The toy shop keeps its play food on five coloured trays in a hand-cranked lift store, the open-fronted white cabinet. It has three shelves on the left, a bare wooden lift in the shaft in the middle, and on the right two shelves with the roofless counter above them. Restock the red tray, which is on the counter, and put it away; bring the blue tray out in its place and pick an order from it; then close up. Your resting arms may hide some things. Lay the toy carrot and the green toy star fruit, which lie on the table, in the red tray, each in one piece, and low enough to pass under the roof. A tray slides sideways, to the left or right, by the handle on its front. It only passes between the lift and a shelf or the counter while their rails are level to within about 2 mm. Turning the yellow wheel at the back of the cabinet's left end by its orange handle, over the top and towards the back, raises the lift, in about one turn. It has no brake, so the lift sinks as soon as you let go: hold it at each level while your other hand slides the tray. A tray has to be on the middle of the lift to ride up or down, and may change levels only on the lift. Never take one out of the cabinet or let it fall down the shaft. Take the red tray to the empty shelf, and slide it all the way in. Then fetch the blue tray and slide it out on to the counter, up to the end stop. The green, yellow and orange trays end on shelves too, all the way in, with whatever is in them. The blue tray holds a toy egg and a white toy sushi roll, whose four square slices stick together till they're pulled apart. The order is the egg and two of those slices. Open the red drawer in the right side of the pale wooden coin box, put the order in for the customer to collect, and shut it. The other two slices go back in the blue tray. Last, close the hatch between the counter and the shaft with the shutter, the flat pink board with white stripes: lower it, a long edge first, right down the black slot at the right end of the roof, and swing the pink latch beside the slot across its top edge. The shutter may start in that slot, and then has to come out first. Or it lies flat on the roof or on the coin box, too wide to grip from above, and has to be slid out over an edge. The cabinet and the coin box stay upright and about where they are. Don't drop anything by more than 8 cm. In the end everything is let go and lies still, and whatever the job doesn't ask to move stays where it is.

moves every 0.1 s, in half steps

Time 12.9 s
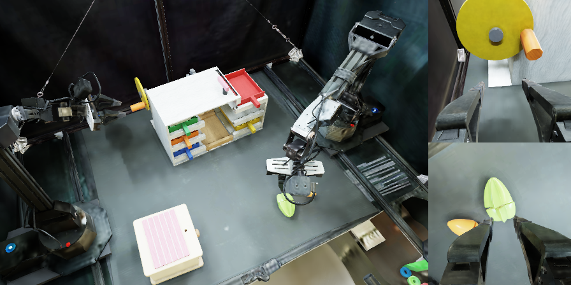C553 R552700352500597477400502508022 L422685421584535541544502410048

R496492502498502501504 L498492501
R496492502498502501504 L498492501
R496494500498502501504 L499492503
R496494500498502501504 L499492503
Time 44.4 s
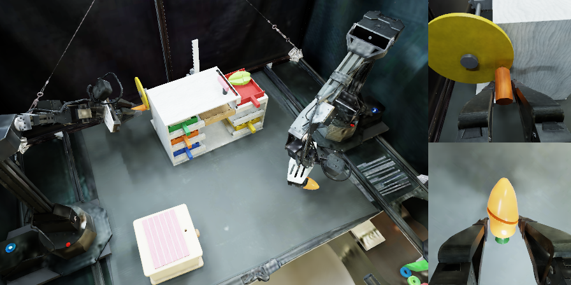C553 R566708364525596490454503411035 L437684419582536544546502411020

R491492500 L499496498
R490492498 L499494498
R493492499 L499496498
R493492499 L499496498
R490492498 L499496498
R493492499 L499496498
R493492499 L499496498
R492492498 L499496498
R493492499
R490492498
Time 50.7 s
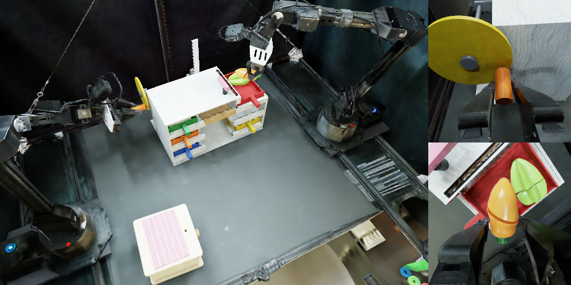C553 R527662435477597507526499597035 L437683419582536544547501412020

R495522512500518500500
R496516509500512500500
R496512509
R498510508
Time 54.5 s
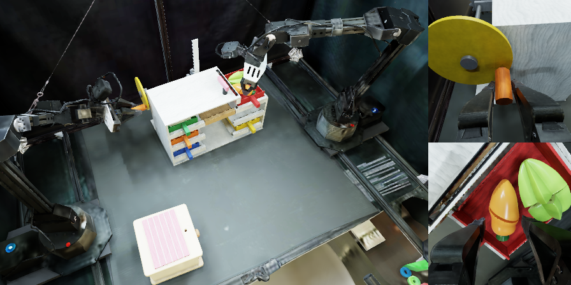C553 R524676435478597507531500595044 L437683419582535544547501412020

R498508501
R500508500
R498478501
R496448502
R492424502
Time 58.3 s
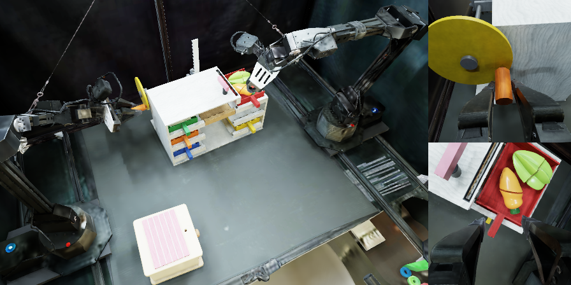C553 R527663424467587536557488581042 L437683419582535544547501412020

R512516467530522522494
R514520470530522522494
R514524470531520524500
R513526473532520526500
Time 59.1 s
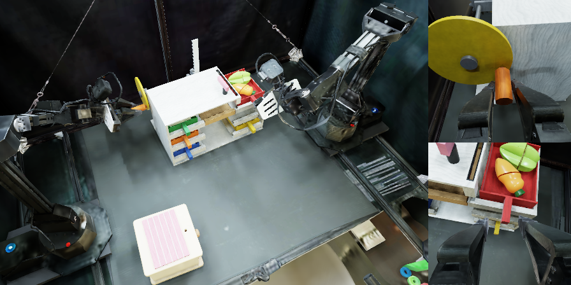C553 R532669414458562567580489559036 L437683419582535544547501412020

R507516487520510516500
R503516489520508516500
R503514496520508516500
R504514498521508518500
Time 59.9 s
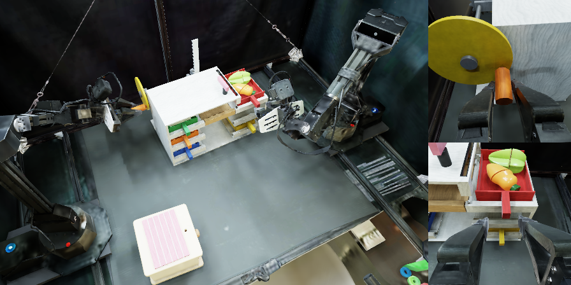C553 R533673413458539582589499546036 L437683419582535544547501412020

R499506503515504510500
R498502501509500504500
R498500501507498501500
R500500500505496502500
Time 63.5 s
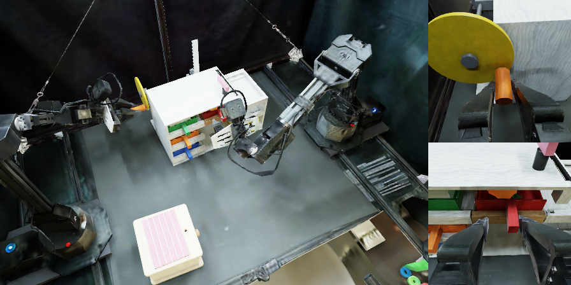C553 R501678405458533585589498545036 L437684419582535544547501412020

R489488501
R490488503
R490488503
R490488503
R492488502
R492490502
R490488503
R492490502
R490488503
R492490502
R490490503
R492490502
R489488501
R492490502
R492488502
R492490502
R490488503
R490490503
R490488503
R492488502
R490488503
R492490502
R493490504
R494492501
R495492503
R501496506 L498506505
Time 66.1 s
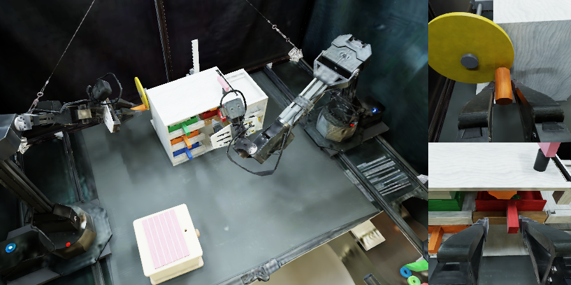C553 R501677405458533585589498545036 L437684419582535544547501412020

R510502510 L496514509
R515512515 L491524521
R519516515 L485530531
R514518513 L480526540
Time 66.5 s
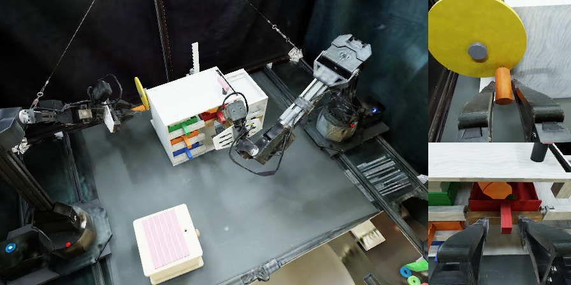C553 R502681406458533585589498545036 L435688423582536544547501412020

R508518507498500501500 L476516544
R504520507 L475504547
R503524505 L474494548
R503530505 L474482545
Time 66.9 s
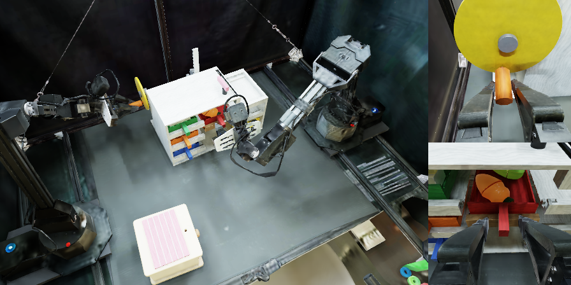C553 R503685406458534584589499545036 L431690431583536544546501411020

R504530507 L476470544
R503526505 L479464536
R504522507 L483460527
R502518508 L486460521
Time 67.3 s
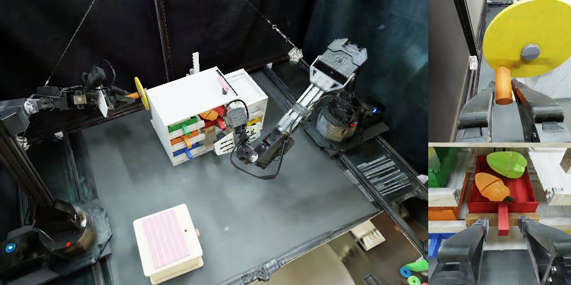C553 R503689406458534584589499545036 L428686436582536543546500411020

R503512505 L490470515
R504510507 L493470508
R502508508 L495470507
R501510506 L495468507
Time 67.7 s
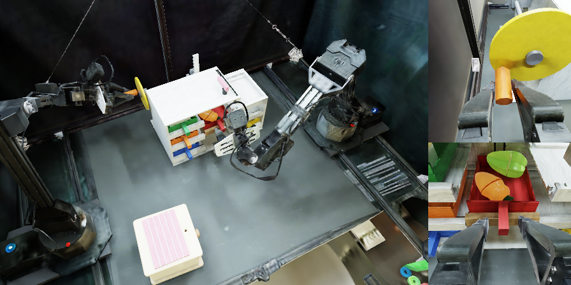C553 R503691406457534584589499546036 L427684437583537543546500411020

R502510508 L496466505
R502508508 L496464505
R502508508 L496462505
R502508508 L496466502
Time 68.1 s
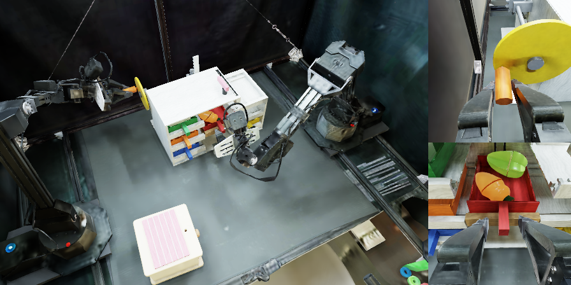C553 R503692406457534584589499546036 L427681438582537543546500411020

R504506507 L498474501
R504502507 L498480501
R502500508 L498480501
R502500508 L497480499
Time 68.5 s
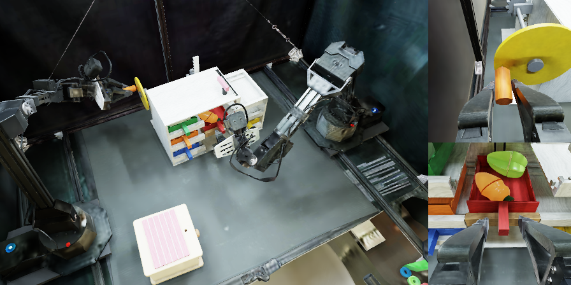C553 R503693407457534584589499546036 L427680438582536543547500411020

R504500507 L497480499
R504500507 L500480500
R503500505 L498482501
R504500507 L500484500
R502500508 L500482500
R504500507 L500482500
R504500507 L497484499
R502500508 L500482500
R504500507 L498482501
R504500507 L500482500
R504500507 L498482501
R504500507 L497482499
R502500508 L498482501
R504500507 L498484501
R501500506 L500482500
R501498506 L500484500
R503500505 L500482500
R501498506 L498482501
R501498506 L499482498
R502500508 L500482500
R501498506 L500482500
R503498505 L500476500
R503498505 L499472498
R503498505 L499472498
R500498504 L499478498
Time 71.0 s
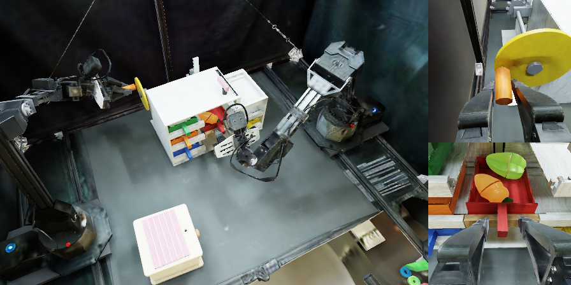C553 R503693407458534584589499546036 L427679438582536544547500412020

R500498504 L499482498
R500498504 L500484500
R502498504 L500484500
R500498504 L499484498
L500482500
L500484500
L500482500
L499484498
L499484498
L497484499
L501484497
L497484499
L500484500
L500486500
L497486499
L499486498
L499484498
R513500502499500498500 L500488500
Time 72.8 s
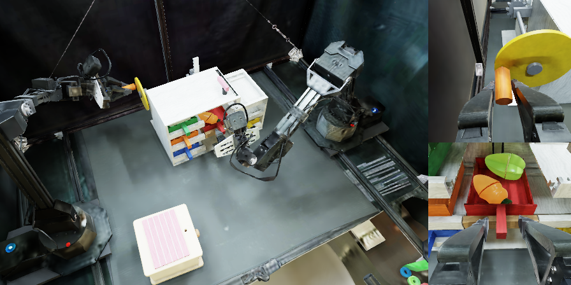C553 R503693408458534584589498545036 L427678438582536544547500412020

R522500507 L498494501
R532502508 L500492500
R535504511497498499500 L500492500
R545504512 L498492501
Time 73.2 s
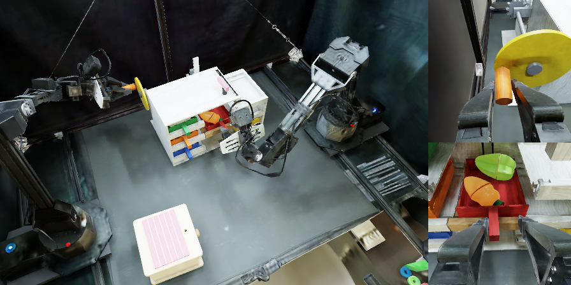C553 R508693411458534584589499545036 L427678438582536544547500412020

R551504516 L500492500
R562506523 L500494500
R569508527 L500492500
R572508532 L500492500
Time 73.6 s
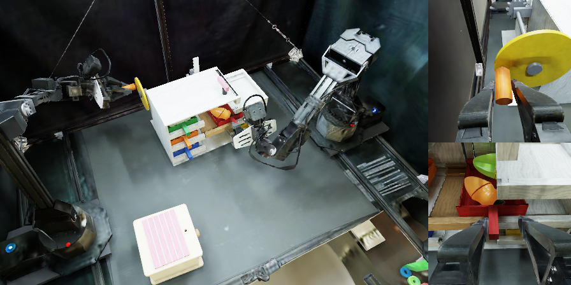C553 R518692415457535584589500546036 L427678438582536544547500412020

R572508532 L500494500
R572508532 L500492500
R572510532503500494500 L500492500
R562510526503500494500 L500492500
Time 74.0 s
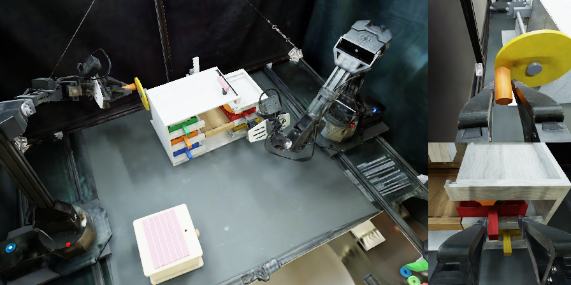C553 R529692421457535583589500546036 L427678438582536544547500412020

R551508523 L500492500
R533508514 L500492500
R519508506 L500492500
R509506484 L500494500
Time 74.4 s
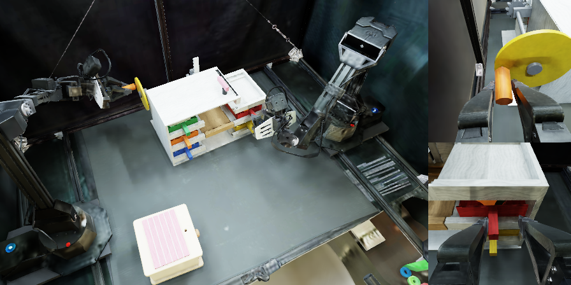C553 R533692423457535583589499546036 L427678438582536544547501411020

R506504469 L500494500
R507504467 L500494500
R508504468 L500496500
R507502471 L498496501
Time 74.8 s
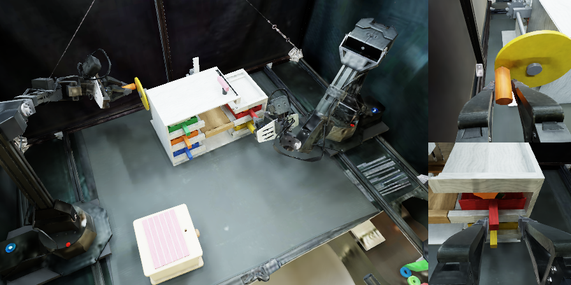C553 R535692419458535584589499545036 L427678438582536544546501411020

R507502471 L500496500
R504502473
R506504477 L500496500
R506504477 L498496501
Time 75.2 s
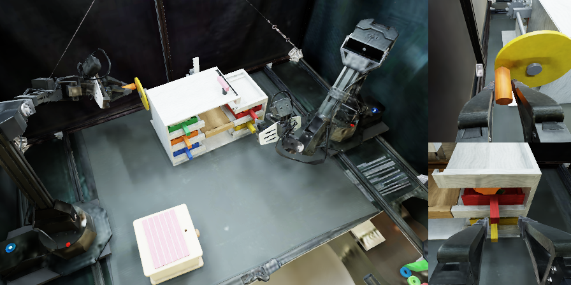C553 R536691417458535584589500545036 L427678438582536544546501411020

R506502477 L500496500
R505502479
R503504485
R500506487
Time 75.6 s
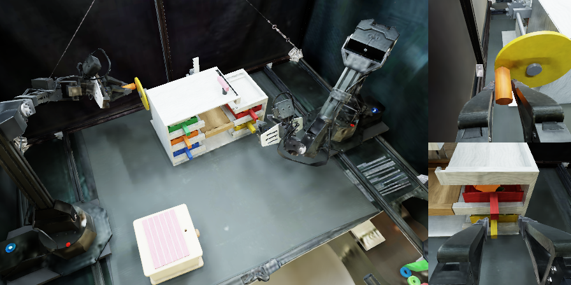C553 R537691415458535584589499545036 L427678438582536544547501411020

R499506489
R500506491
R499506489
R499506489
R499506489
R499506489
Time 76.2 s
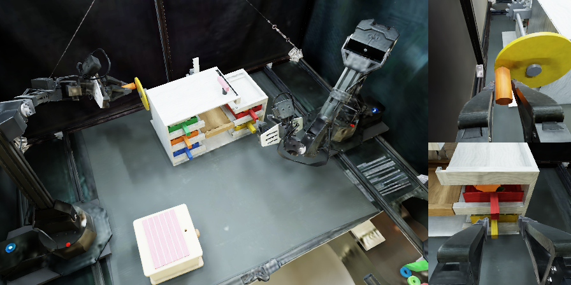C553 R537691415458535584589499545036 L427677438582536544547501412020

R500508491
R500504491
R500502496
hold
R499504498
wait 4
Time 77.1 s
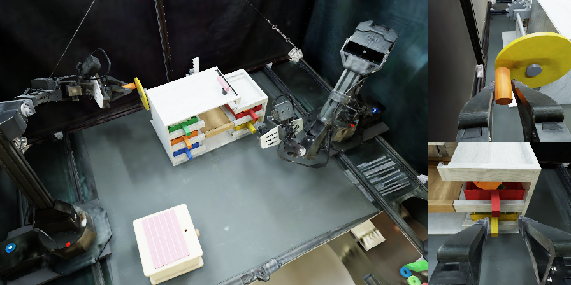C553 R537691414458534584589498546036 L427677438582536544547501412020

hold
hold
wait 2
R476504481498502501500 L500494500
R453510464 L499490498
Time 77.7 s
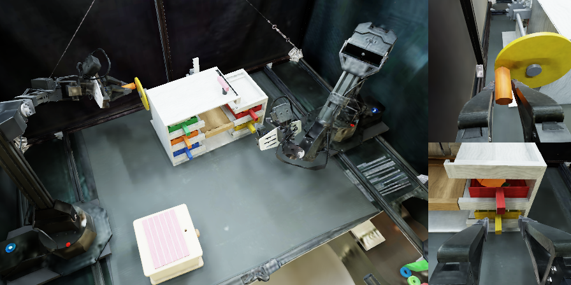C553 R535692411458535584589498546036 L427677438582535544547501412020

R439514458 L499486498
R433514463 L502478495
R428514463 L504474491
R427514464 L505470488
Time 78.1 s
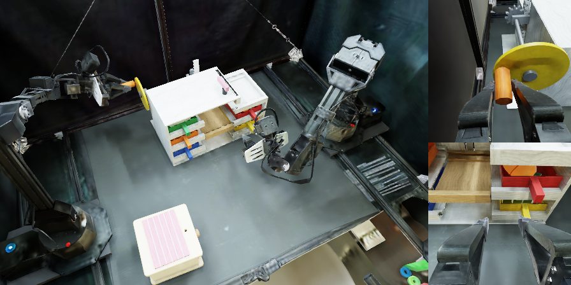C553 R523695403458535584589497546036 L427674437582535544547501412020

R450506479 L502482492
R450506483 L505484488
R439506476 L508480485
R429508472 L510478481
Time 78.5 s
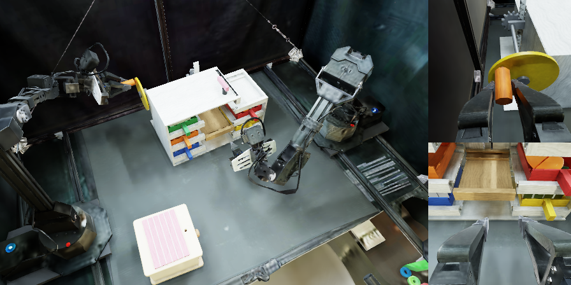C553 R514698397458535584589497546036 L428670435582535544547501412020

R450504486 L506486486
R449506484 L508490485
R438506477498502505500 L512488480
R425508474498502505500 L512488476
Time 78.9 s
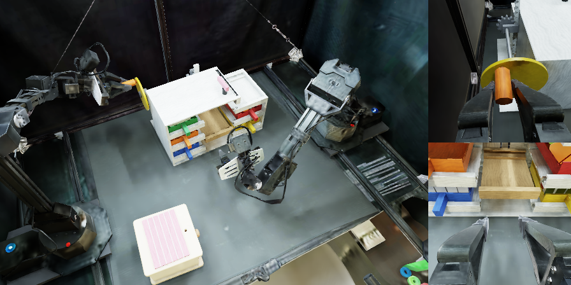C553 R504701391458535583589497546036 L430668432582535544547502412020

R446500488 L509492484
R446500488 L509496484
R434504483498502505500 L511498478
R422506478498500505500 L514498475
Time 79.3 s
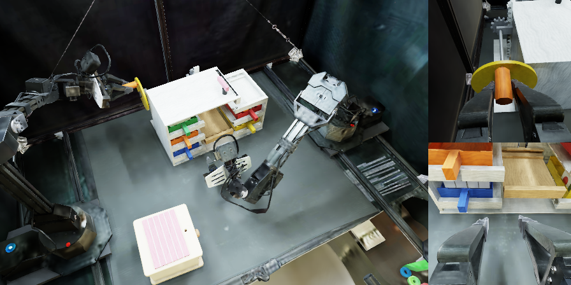C553 R495704387457535583589498546036 L432667428582536544547501412020

R445500491 L509500484
R444502496 L508504485
R437502497498504505500 L508506482
R432504500498504505500 L512508480
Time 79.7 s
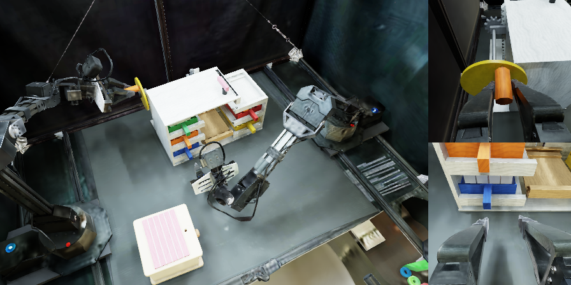C553 R485708384457535583588498547036 L434668424582536544547501412020

R442498506498506505500 L509508486
R464490508500504504500 L510512485
R481484508 L513516482
R490482507 L511518483
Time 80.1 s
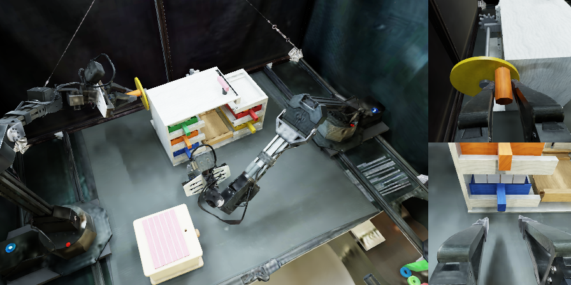C553 R480710383458535584589498545036 L435670421582536544547502412020

R490480507 L508512489
R490480507 L507514492
R490482507 L505512493
R493482508 L507516492
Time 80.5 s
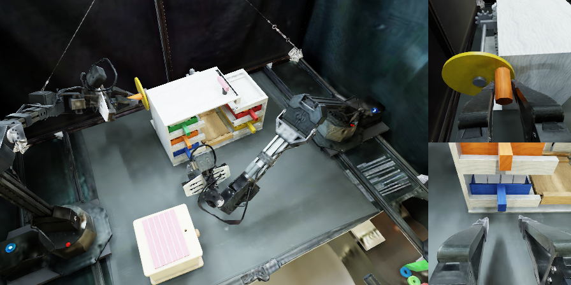C553 R480709383458534584589498545036 L436672419582536544547502412020

R492480506 L506514494
R492482506 L504516495
R492480506 L506518494
R492482506 L504514495
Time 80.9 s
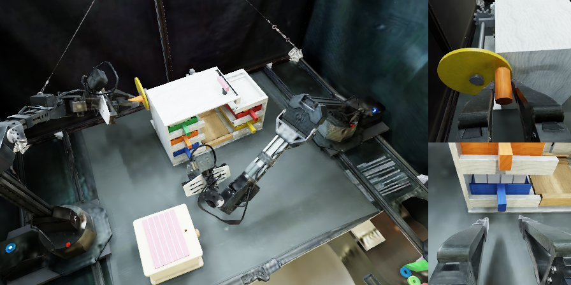C553 R480710383458534584589498545036 L437674419582535545547503412020

R493480508 L504510498
R492482506 L504508498
R492482506 L502510499
R492482506 L504508498
R492480506 L504508498
R492480506 L504508498
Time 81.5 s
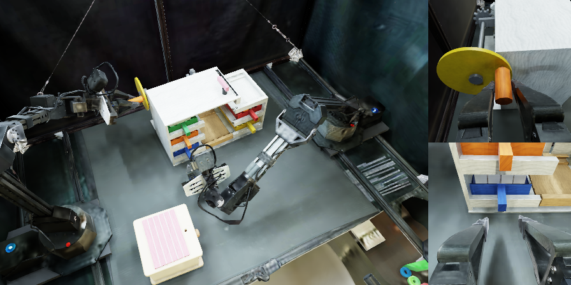C553 R480709383458534584589498545036 L437674419582535545547502412020

R492482506 L504508498
R494484506 L504508498
R496484505 L504508498
R498488501 L504508498
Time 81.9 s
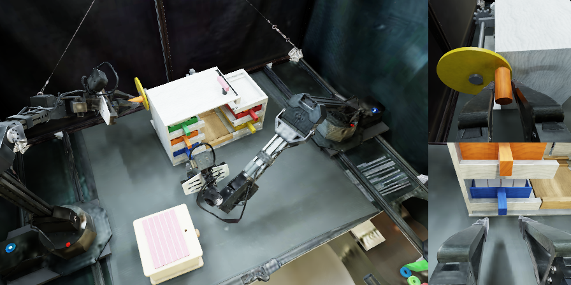C553 R479709384458534584589499545036 L437674419582535545547502412020

R498488501 L504508498
R497490499 L504508498
R500490500 L504508498
R500492500 L504508498
R497492499 L502506499
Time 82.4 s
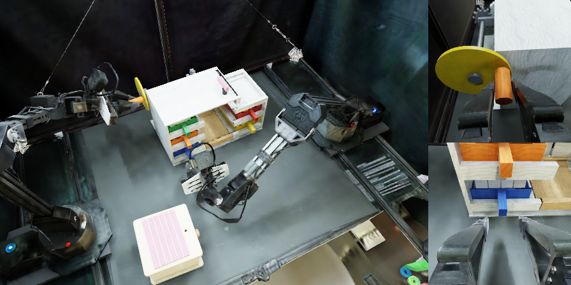C553 R479708384458534584589499545036 L437674418582535545547502412020

R499492498 L502506499
R500492500 L503502501
R499492498
R500492500
R500494500
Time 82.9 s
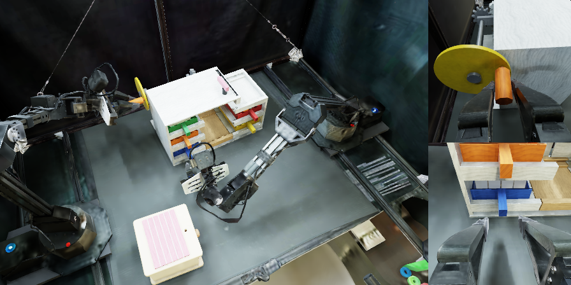C553 R479708384458534584589499545036 L437675418582535544547501412020

R499494498
R499496498
R499496498
R500496500
R492500518 L499496503
R483508541499498498500 L499494503
R485510553 L499494503
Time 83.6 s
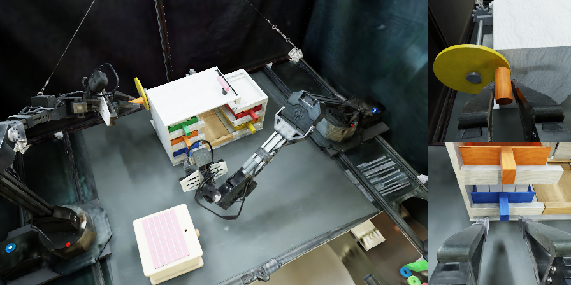C553 R477708388458534584589499546036 L437675418582536544547501412020

R492512554501498497500 L497494504
R509508538 L499494503
R523504522 L499494503
R536504517 L501494502
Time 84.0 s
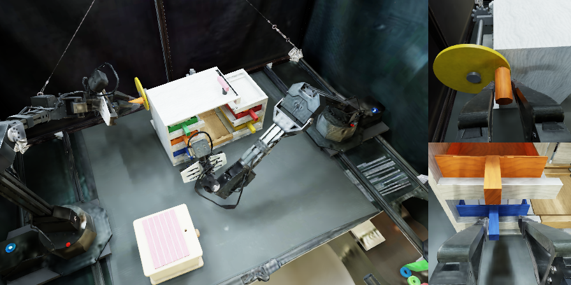C553 R478709395458534584589499545036 L437675418582536544547501412020

R542502516 L499494503
R557506522 L501494502
R566508526 L499494503
R574510528 L499494503
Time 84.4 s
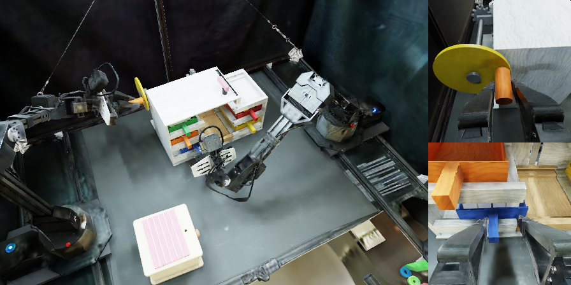C553 R487708400457534584589500546036 L437675418582536544547501412020

R577512529 L499496503
R572514529 L499494503
R566514526 L499496503
R557514522502500495500 L499494503
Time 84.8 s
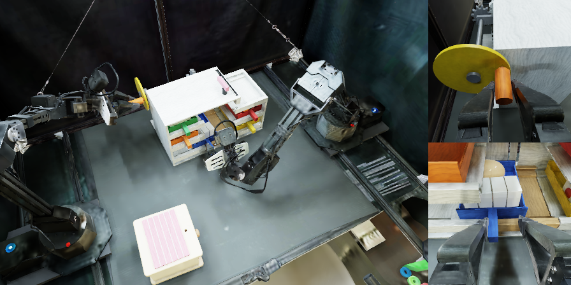C553 R497708405457534583589500546036 L437675418582536544547501412020

R540514515502500495500 L499494503
R535512511 L499494503
R535514511 L499494503
R535512511 L499496503
